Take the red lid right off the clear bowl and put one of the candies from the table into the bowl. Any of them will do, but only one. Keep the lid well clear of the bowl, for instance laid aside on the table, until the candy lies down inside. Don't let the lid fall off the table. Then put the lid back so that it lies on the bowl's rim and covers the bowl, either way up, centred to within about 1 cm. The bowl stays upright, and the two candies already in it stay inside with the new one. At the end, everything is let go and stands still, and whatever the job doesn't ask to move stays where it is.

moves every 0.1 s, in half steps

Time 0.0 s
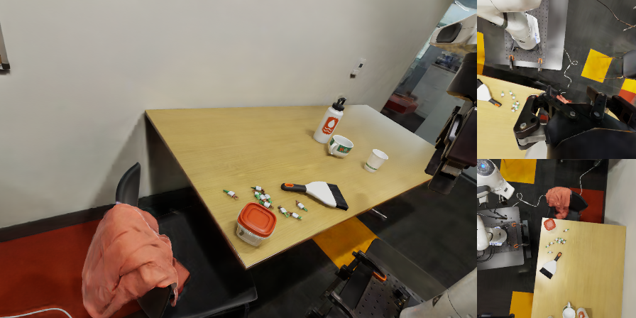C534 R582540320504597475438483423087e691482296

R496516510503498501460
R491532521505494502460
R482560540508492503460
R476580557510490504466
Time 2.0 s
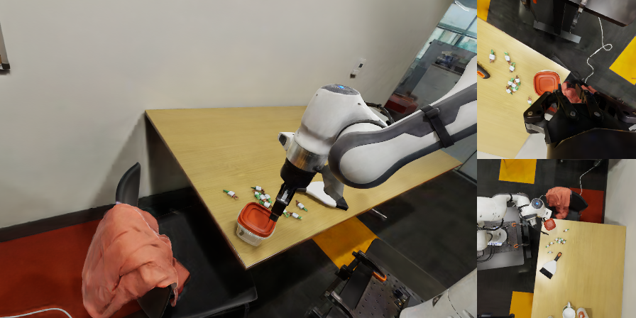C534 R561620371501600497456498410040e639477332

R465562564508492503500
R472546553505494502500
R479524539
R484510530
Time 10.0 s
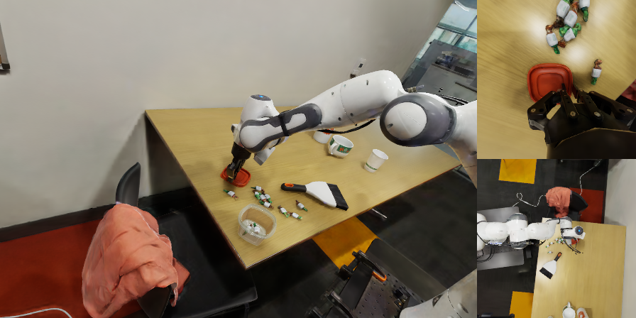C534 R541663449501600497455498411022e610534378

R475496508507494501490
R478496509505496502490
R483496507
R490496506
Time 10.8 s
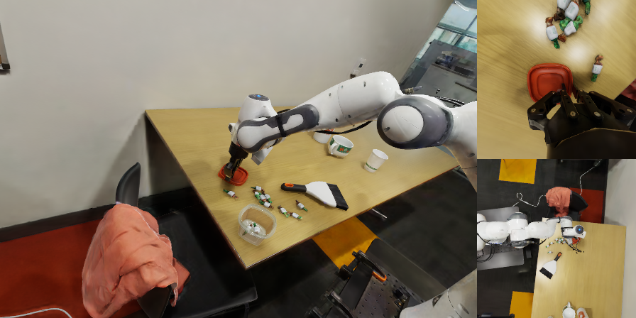C534 R539663450500600499457499410022e609535378

R497496503
R498496501
hold
hold
hold
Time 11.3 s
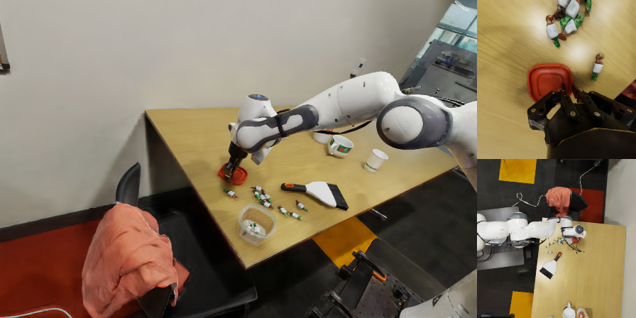C534 R538663450500600499457499410022e609535377

R502496499499500498518
R502496499499500498518
R502498499499500498518
R501498497499500498511
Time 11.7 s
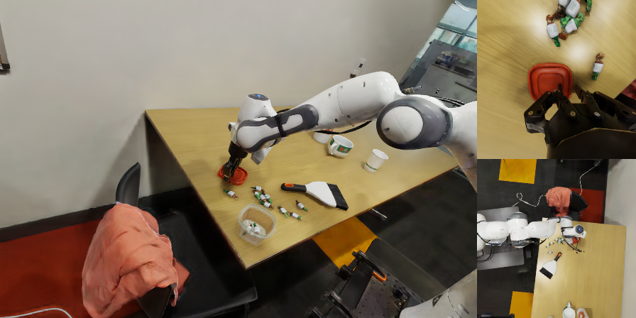C534 R538662450499600500457500410039e609535377

hold
hold
hold
R504500498
hold
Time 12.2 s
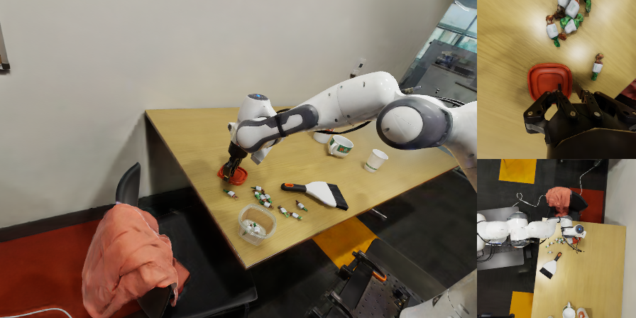C534 R538662450500600499457499410040e609535377

hold
hold
hold
R500486500
R500472500
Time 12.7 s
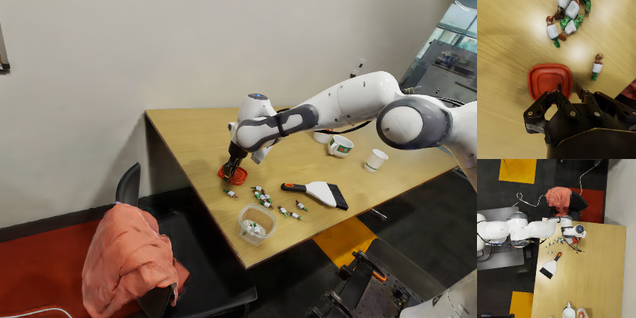C534 R538662450500600499457499410040e609535377

R500446496
R503424490500502500500
R510406461500504500500
R520398432
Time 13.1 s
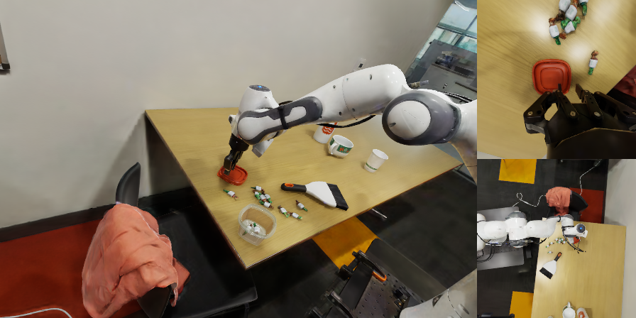C534 R537654451500600500457500410040e609530376

R530416397497508499500
R538434375497510499500
R538466381500510500500
R539492394500510500500
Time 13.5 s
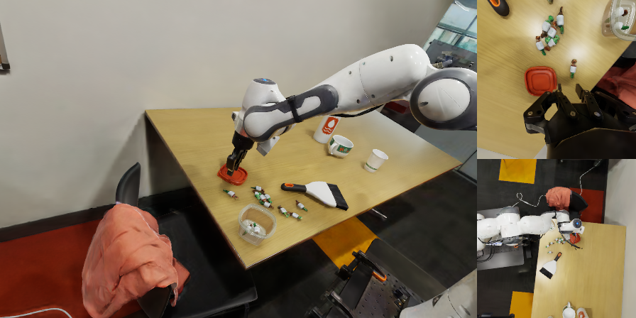C534 R538646438501600499455499411040e611517370

R535510426501508502500
R529518454501508502500
R523510476503508503500
R516500485503508503500
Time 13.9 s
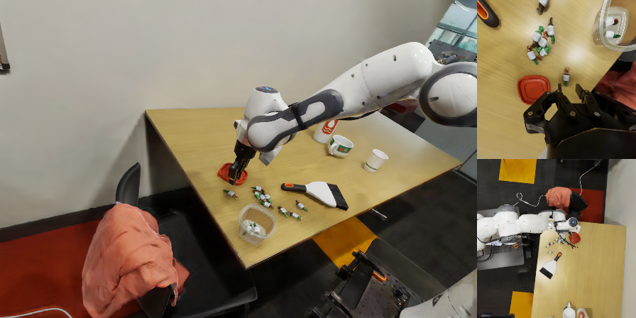C534 R541649432502600498454499411040e611514368

R508494488503506503500
R506490487503504503500
R506490487503504503500
R506490487503504503500
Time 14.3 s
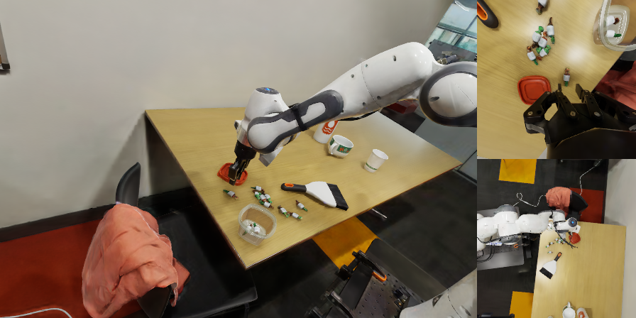C534 R541649432501600499453500412040e611514368

R508492488
R508494488
R508496493
R505500496
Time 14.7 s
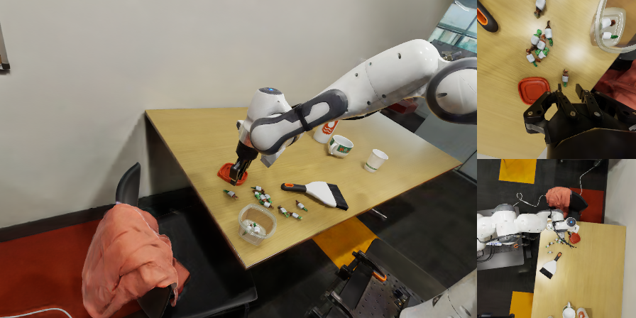C534 R542648430500600500452500412040e612512367

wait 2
R497502503
R497502503
R497502503
R497502503
R497502503
R497502503
R497502503
R497502503
R497502503
R497502503
R497502503
R497502503
R497504503
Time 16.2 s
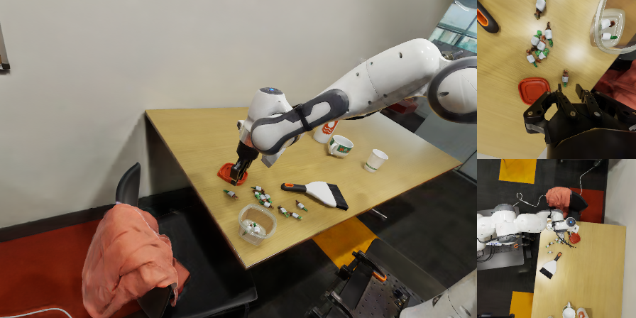C534 R542648430500600500452500413040e612511367

R498504501
R498504501
R500504500
hold
hold
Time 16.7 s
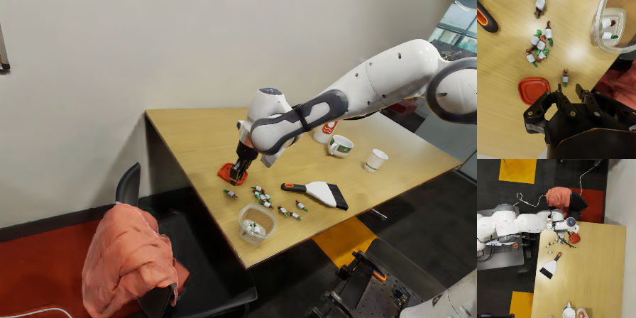C534 R542648430500600500452500413040e612512367

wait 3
R500516500
R499534503
R499550503
R498556505
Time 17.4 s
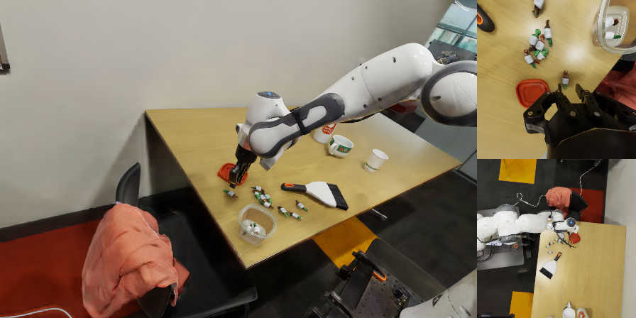C534 R542652430501600499452500413040e611514368

R496554506
R495542509
R495532509
R496524510
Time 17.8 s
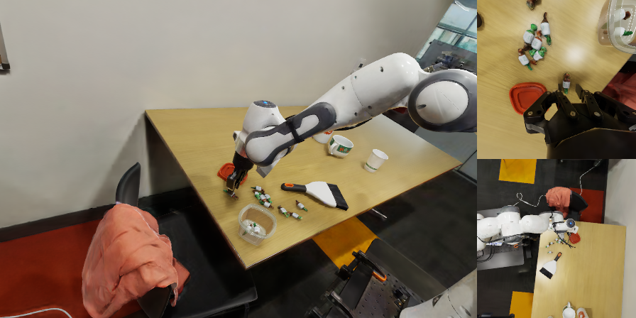C534 R542659430501600498451499413040e609519370

R497520510
R497520510
R499518507
R499518507
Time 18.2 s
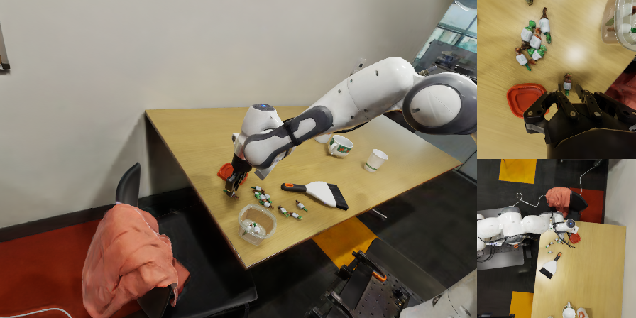C534 R542662430501600498451499413040e608521371

R499518507
R499512507
R499508507
R499504507
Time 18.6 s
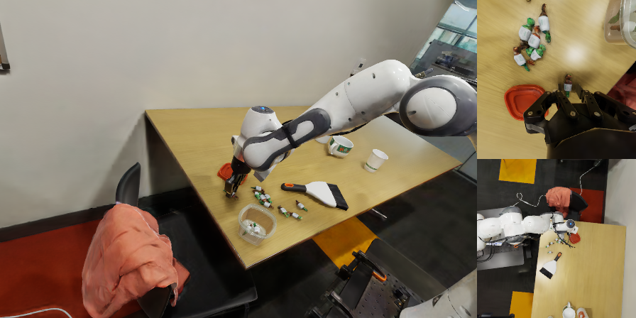C534 R542663430501600498451499413040e608522371

R499502507
R499500507
R500500504
hold
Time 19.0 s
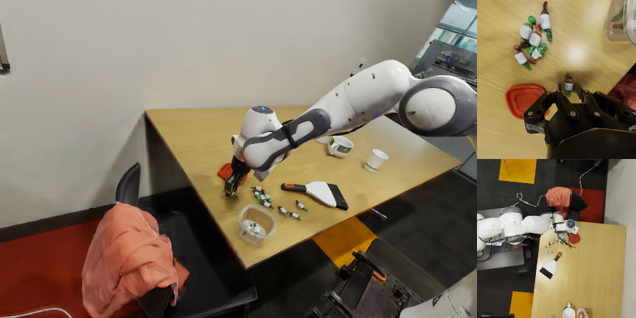C534 R542663431501600499452500412040e608522371

hold
hold
hold
R502500499500500500460
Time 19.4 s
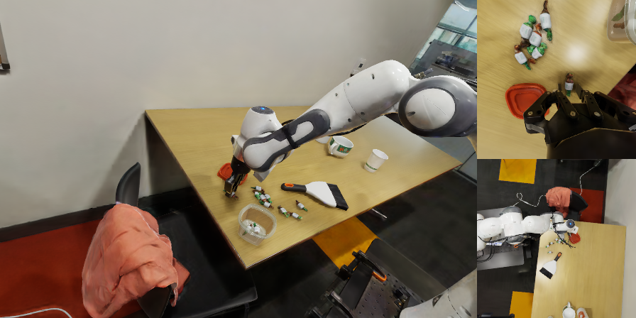C534 R541663431500600500452500412039e608523371

R502500499500500500460
R502500499500500500463
R502500499500500500473
R501500497500500500481
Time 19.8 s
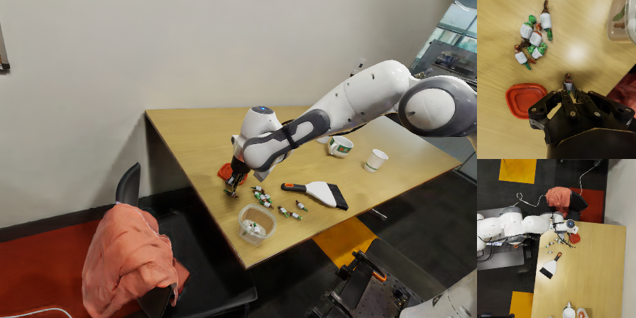C534 R542663431500600500452500412018e608523371

R501500497500500500482
R501500497500500500482
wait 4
R502482499
R502464499
R503432497
R504402494
R513364480
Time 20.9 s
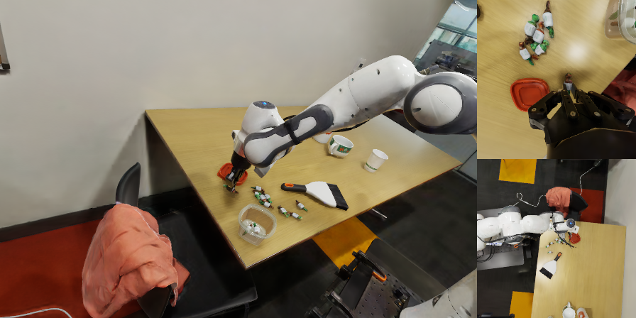C534 R540657432499600502452501412018e609518369

R524340462
R546348417494498496490
R566368374494498496490
R583410332492500497490
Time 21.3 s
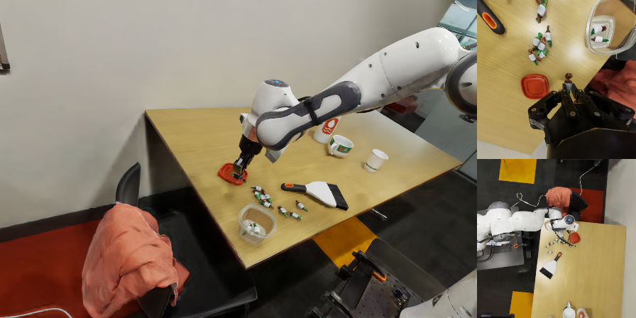C534 R543639425500600502454501411018e615504362

R594442311495500498490
R592468316
R587482331
R575494366
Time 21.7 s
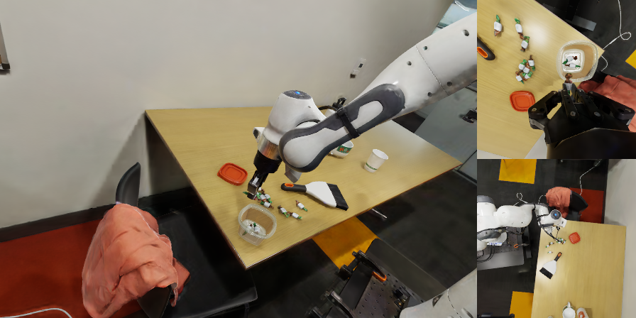C534 R553636401501600500454500411018e621492351

R561504395
R541510436
R524514464500500500490
R511506485
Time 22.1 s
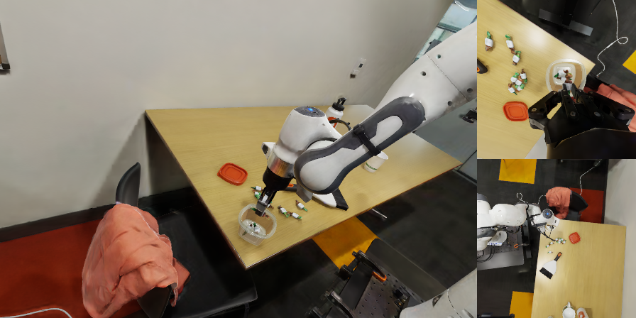C534 R559639390501600500455500411018e623488348

R504498494
R499494498
R499494498
R499494498
R499494498
R499494498
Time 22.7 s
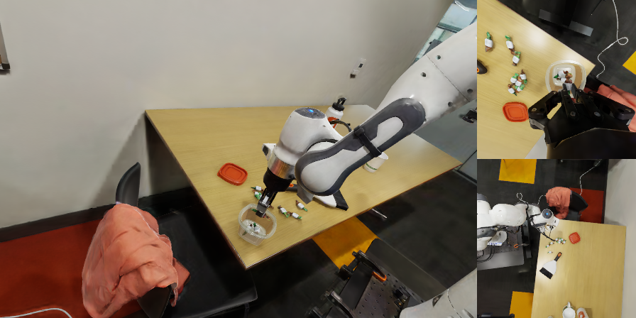C534 R559640390501600500455500411018e623488348

R499494498
R500494500
R500494500
R503494501
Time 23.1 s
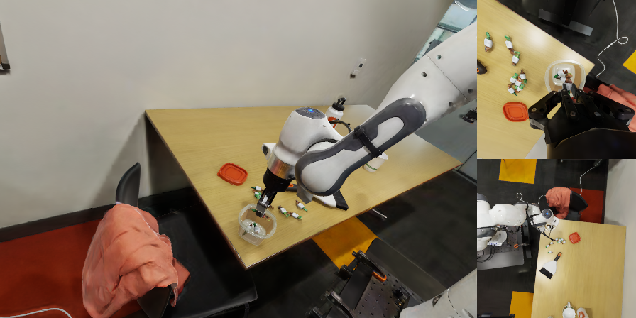C534 R559639390501600500455500411018e623488348

R503496501
R504498500
R504498500
R504500498
